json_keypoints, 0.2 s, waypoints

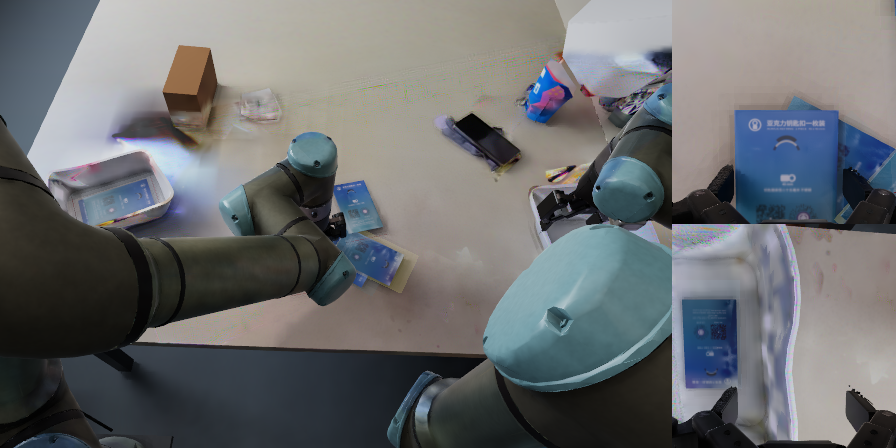R 444 -467 148, 0 0 -100, -7 100 0, 87. L 445 15 10, 1 1 -100, 22 -97 -1, 87. Camera 5 -3 858, 51 -4 -86, 2 -100 6
{"right": {"points": [443.3, -466.3, 267.5, 447.3, -520.2, 147.8, 440.1, -413.4, 147.3]}, "left": {"points": [444.3, 14.0, 129.7, 457.0, -37.3, 9.3, 433.0, 67.4, 10.1]}}

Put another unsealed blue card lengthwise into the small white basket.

{"right": {"points": [443.2, -466.2, 267.4, 447.4, -520.3, 147.7, 440.0, -413.1, 147.2]}, "left": {"points": [444.6, 14.7, 128.9, 457.1, -36.0, 8.4, 433.2, 67.8, 9.4]}}
